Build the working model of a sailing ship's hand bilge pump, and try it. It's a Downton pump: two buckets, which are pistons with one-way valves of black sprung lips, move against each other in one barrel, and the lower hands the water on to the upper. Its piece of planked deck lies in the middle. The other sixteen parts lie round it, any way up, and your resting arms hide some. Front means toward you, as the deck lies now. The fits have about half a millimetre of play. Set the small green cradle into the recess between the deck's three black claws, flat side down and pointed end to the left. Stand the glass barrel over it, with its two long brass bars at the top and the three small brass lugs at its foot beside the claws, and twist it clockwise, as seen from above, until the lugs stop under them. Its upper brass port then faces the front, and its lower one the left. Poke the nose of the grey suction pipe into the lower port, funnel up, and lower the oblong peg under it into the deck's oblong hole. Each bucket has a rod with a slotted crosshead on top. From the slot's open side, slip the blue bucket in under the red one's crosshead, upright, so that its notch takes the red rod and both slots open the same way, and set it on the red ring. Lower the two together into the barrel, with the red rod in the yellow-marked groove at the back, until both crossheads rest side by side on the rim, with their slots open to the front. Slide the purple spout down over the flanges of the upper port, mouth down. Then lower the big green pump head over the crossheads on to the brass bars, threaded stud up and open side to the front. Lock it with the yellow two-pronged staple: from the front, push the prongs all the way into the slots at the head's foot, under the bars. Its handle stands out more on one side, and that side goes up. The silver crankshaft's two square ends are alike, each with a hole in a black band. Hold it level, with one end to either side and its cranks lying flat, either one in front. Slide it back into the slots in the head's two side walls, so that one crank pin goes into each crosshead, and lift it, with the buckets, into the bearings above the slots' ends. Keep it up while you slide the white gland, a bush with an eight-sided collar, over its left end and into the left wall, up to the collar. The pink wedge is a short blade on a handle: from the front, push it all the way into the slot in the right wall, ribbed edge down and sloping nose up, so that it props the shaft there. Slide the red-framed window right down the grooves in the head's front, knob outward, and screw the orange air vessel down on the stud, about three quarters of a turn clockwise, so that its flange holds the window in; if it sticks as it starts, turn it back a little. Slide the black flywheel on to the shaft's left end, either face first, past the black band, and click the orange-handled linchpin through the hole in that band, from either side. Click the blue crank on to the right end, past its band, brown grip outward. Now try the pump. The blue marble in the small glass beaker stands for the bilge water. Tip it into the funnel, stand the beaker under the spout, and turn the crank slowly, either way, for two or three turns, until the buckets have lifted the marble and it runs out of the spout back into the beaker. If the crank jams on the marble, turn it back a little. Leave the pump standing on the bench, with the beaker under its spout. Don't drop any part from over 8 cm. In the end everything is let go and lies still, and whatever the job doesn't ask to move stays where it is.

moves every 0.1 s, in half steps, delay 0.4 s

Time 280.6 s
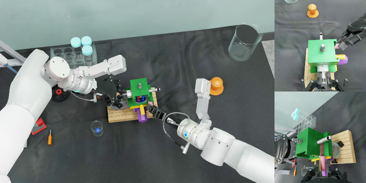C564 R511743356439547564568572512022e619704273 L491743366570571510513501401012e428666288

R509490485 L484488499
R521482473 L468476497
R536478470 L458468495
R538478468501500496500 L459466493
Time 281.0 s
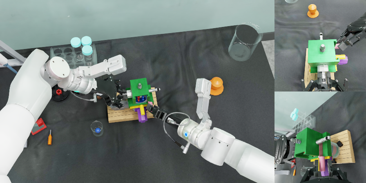C564 R511744356439548563569572511022e620703272 L491742366570571510514501401012e427666288

R548476470507498485500 L447468491495496507500
R556476471510494477500 L437470491491494515500
R542482481507496483500 L452478494496496511500
R538486492507496483500 L451486492496494513500
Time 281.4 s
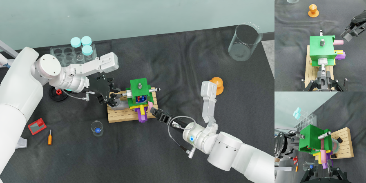C564 R516739350439548563569571512022e625700269 L484737365570571510514501401012e424662286

R539486497508494479500 L436496485491492519500
R545486500510494475500 L425492487490490521500
R528488503507498485500 L455496492494494511500
R526492502504496487500 L455502490494494511500
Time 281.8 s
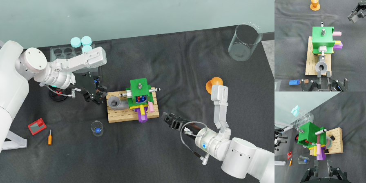C564 R524736345443553563577561518022e631694266 L473733363563577510518497402012e420657283

R534494504507494481500 L439510488491492519500
R541490507510494477500 L427510488490490521500
R542492505508492477500 L429512488492488521500
R543490507508492475500 L425516485492486523500e497480493
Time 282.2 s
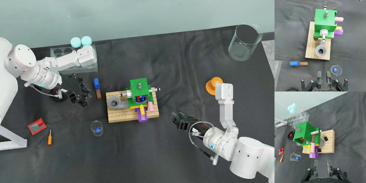C564 R530735344447557563583551524022e634689264 L462733361554584508524494403012e418653281

R543490509508494477500 L432516484492488521500
R543490509506492477500 L431520486492490523500
R545492510506492477500 L431526486492488523500
R544490514508492479500 L435526489492488521500
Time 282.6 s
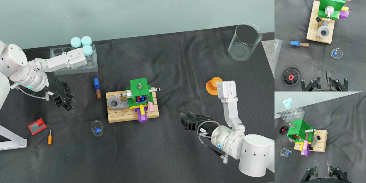C564 R538734345453561564588535531022e637685263 L448735358540592507534492406012e417651279

R547490510506492477500 L439530488494488521500
R553490509506492475500 L439538488494488523500e494518499
R551488511506492479500 L445538487494488521500e494522499
R543488507505494485500 L461544489495488515500
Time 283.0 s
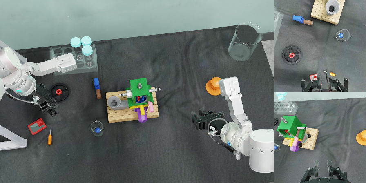C564 R545732346459566563590519538022e639680261 L434740355525597504542493410012e417649279

R537488506504496489500 L469546493497492516500
R530492503502496490500 L477544492496494513500
R522492504501498492500 L483536493496494511500
R517492505 L487526496497496508500
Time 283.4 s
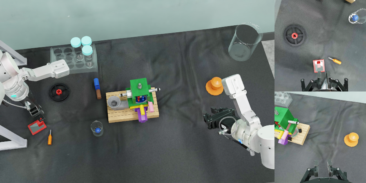C564 R554731347465570563589505544022e641677259 L423747354510599503551497414012e417652279

R510494504 L492522497e496522499
R506496503 L496520497500500502500e494524499
R504498503 L502520498
R504498503 L500518498500498502500
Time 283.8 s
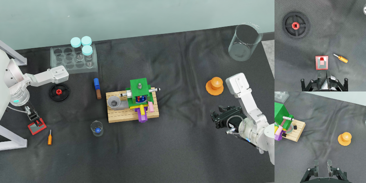C564 R558730347467571562589500546021e642674257 L419754353502600501555500416012e418655280

R504498503 L500518500
L504518501
L502516500
L502508500
